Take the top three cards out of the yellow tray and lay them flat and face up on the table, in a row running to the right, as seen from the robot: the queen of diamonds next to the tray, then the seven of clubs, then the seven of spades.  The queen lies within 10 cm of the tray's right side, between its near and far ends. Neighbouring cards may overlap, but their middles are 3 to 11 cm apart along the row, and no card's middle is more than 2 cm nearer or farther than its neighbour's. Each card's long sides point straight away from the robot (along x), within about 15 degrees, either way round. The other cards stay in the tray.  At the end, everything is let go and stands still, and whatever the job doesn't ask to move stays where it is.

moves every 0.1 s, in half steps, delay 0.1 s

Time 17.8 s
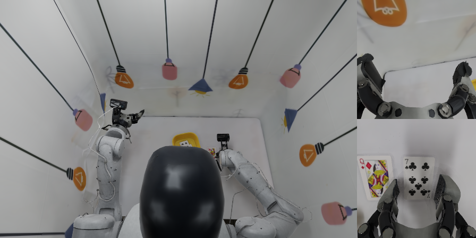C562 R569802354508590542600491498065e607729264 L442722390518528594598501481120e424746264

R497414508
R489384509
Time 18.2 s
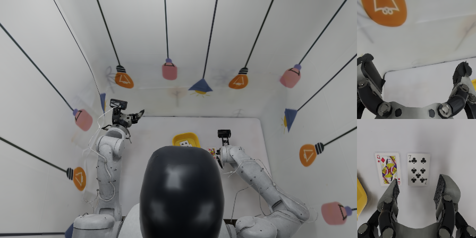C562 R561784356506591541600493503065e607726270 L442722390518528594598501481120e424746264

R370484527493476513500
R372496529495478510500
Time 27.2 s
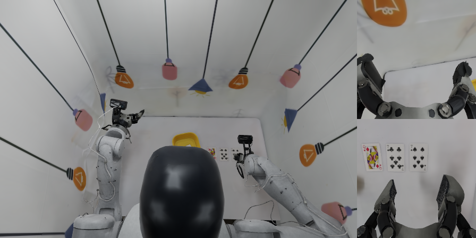C562 R586776343502586551600500497075e625703246 L442722390518528594598501481120e424746264

hold
hold
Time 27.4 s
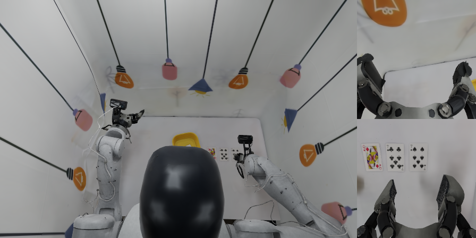C562 R586776343502586551600500496075e625703246 L442722390518528594598501481120e424746264

hold
hold
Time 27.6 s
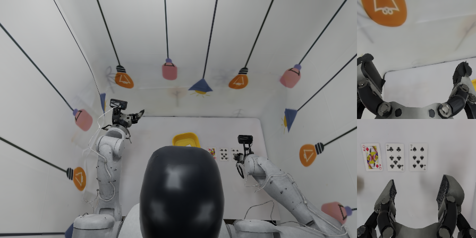C562 R587776343502586551600500496075e625703246 L442722390518528594598501481120e424746264

hold
hold
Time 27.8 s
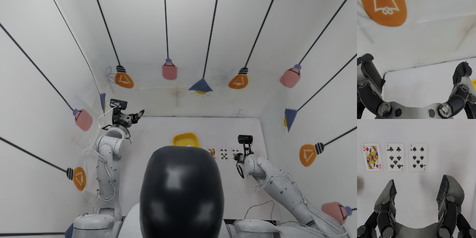C562 R587776343502586551600500496075e625703246 L442722390518528594598501481120e424746264

hold
hold
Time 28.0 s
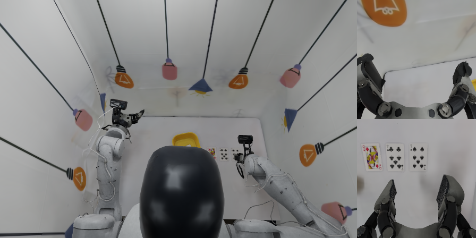C562 R587776343502586551600500496075e625703246 L442722390518528594598501481120e424746264

done
